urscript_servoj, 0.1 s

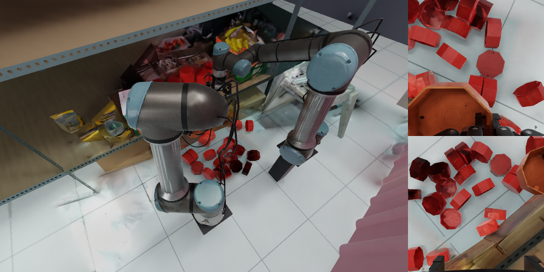R joints 102 -81 109 -117 -90 51, 469 -67 505, 0 0 -100, 63 78 -1, 88. L joints 54 -76 130 -143 -90 -59, 430 159 363, 0 0 -100, -41 91 0, 11. Camera -169 439 1279, 48 -31 -82, -54 -84 0
servoj([1.7805, -1.4223, 1.8997, -2.0414, -1.5710, 0.8925]) # right
rq_move(0) # right
servoj([0.9497, -1.3318, 2.2624, -2.5010, -1.5746, -1.0348]) # left
rq_move(222) # left

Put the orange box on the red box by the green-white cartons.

servoj([1.0100, -1.5097, 2.2292, -2.2913, -1.5744, -1.5242]) # left
rq_move(255) # left
